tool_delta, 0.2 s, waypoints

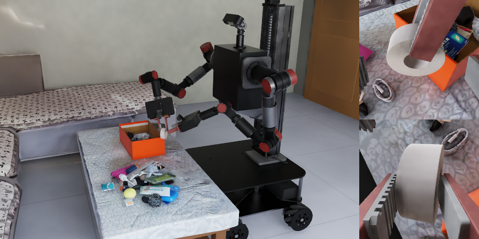R -83 695 1755, 19 89 -42, -95 27 15, 27. L -39 688 1738, -85 47 23, 26 0 96, 69. Camera 869, 0 34 94, 100 0 0

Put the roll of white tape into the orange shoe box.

R501511497497501501493 L500500500500500500499
